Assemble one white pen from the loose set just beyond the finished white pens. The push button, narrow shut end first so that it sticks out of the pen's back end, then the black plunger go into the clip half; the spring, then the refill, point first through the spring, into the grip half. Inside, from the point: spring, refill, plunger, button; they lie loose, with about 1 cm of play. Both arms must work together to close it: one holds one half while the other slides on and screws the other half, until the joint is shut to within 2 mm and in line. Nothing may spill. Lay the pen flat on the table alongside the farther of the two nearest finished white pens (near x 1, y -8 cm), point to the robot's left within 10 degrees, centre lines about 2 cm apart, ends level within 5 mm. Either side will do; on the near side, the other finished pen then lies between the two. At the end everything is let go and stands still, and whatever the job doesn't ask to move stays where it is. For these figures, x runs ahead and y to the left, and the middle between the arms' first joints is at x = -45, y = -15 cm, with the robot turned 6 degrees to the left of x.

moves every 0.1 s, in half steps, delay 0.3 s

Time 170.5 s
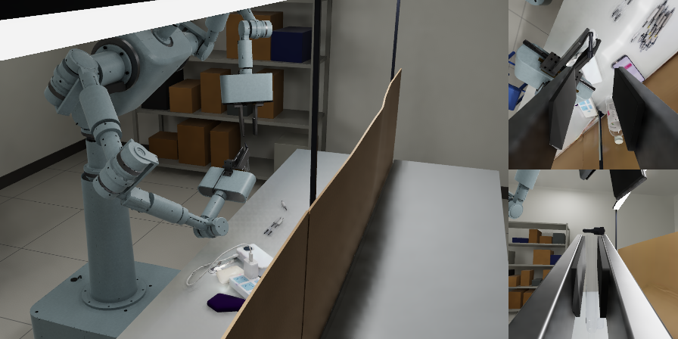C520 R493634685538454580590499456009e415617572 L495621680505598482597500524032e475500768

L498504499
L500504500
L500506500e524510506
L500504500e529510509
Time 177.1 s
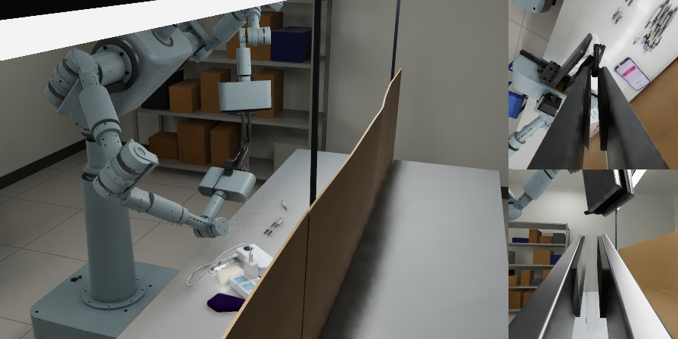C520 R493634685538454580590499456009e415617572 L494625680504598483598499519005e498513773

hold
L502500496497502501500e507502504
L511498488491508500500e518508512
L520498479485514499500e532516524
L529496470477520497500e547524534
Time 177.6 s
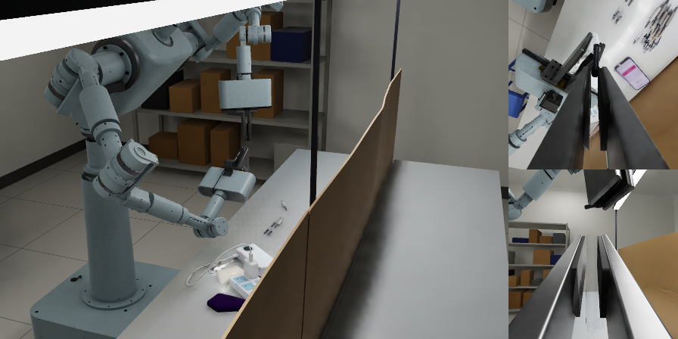C520 R493634685538454580590499456009e415617572 L494625679504598482598499519005e500514774

L538492464470528493500e560534548
L545488458464532490500e568546559
L550480457456534488500e574558569
L554470459452534483500e576568582
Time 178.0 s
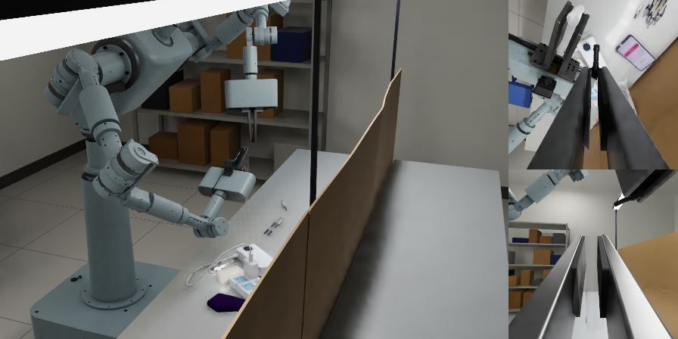C520 R493634685538454580590499456009e415617572 L501623672504593464600497503005e509519782

L558460468448532479500e573580589
L560450478444532472500e567590599
L564440496443530467500e558598608
L563432513441526462500e547602616
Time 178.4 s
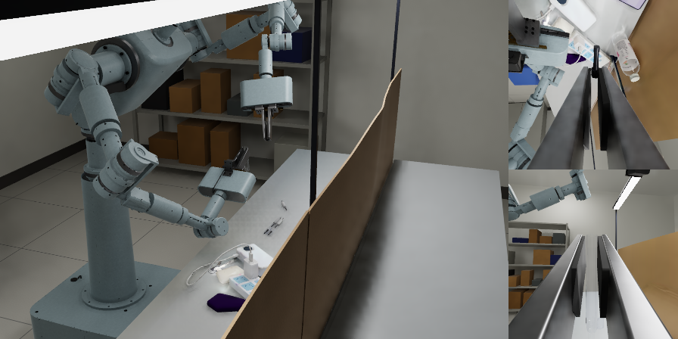C520 R493634685538454580590499456009e415617572 L511617663502577436597483481005e522531796

L560428537441520457500e531604619
L552426560443514454500e516602622
L542430579447510451500e501594621
L530432593450508446500e489588617
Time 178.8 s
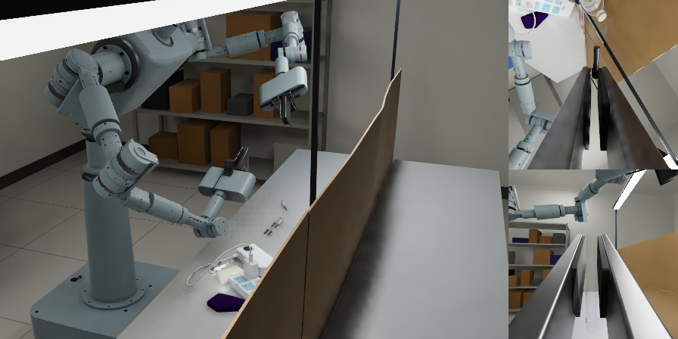C520 R493634685538454580590499456009e415617572 L525600664500535406577440478005e534554822

L521444604455502449500e478586613
L505454609459500449500e469572604
L494464608464498453500e465558595
L485472601471498457500e462548584
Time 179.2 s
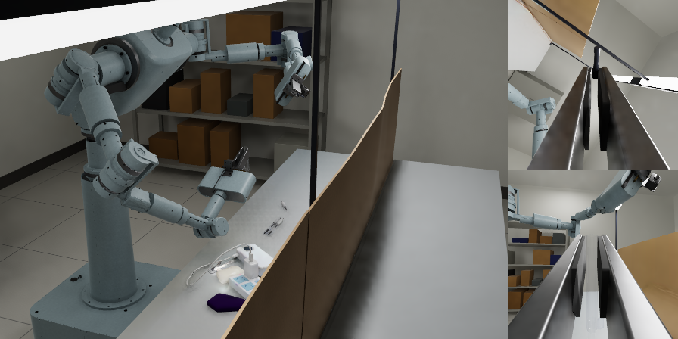C520 R493634685538454580590499456009e415617572 L530583683499495400544410504005e533572847

L480482589477498463500e464538571
L479488573482498470500e468526555
L483494552488498480500e476516540
L490496531492498489500e486510522
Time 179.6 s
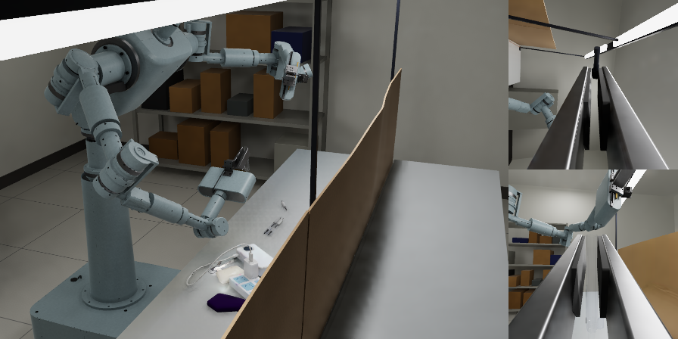C520 R493634685538454580590499456009e415617572 L526576704494472404512405527005e526583865

L497500510e495504509
hold
hold
hold
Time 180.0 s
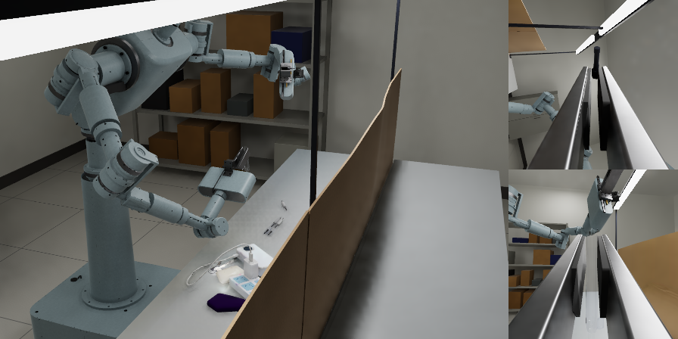C520 R493634685538454580590499456009e415617572 L524575712492467406502406533005e523586871

hold
L492506494497504505500e503508490
L469522477490512522500e510536464
L442544455484518543500e514574432
L427562441478522563500e506610404
L426572435472520578500e487640384
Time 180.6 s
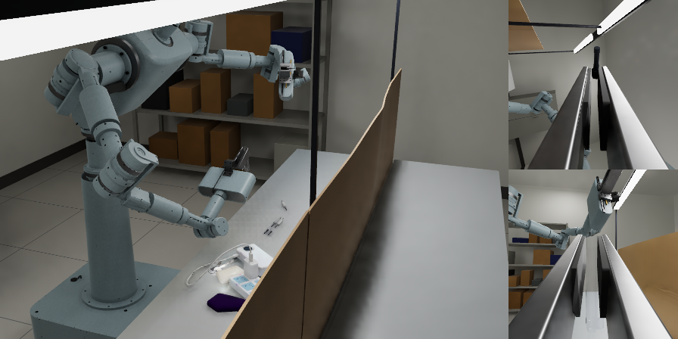C520 R493634685538454580590499456009e415617572 L521576710491462408510408537005e523593866

L430584435471512589500e457660373
L436598438472504594500e424666371
L440610443478496592500e394658375
L441614450483490586500e377636391
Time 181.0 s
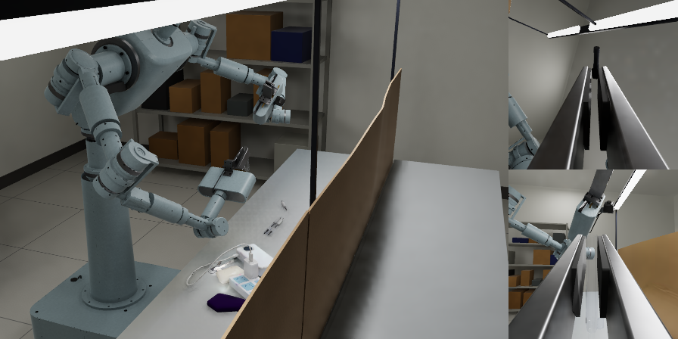C520 R493634685538454580590499456009e415617572 L508590698507442419560438550005e518617845

L439606461490488574500e376606409
L447584472498490555500e396572435
L464550483500494534500e436538463
L485518494499498511500e475514487
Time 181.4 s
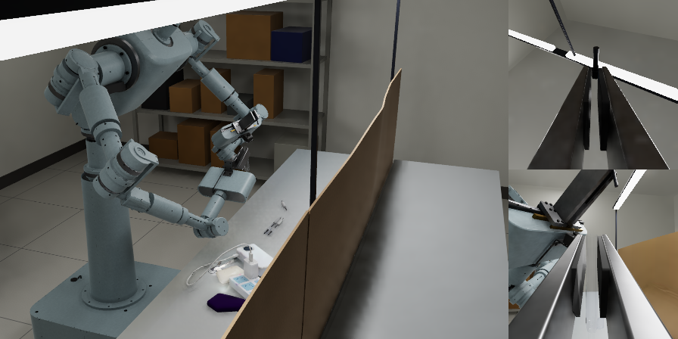C520 R493634685538454580590499456009e415617572 L496613688549449430579493561005e500644823

L496504498
hold
hold
hold
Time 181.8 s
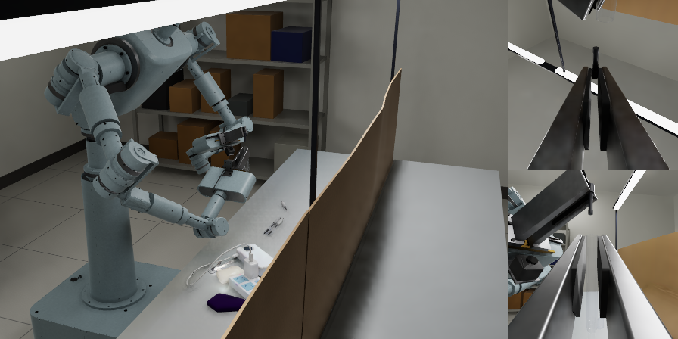C520 R493634685538454580590499456009e415617572 L492619685558456431578504563005e488652816

L500502500
L502504501501500503500
L502504501
L501504503
L499506502
L500506500
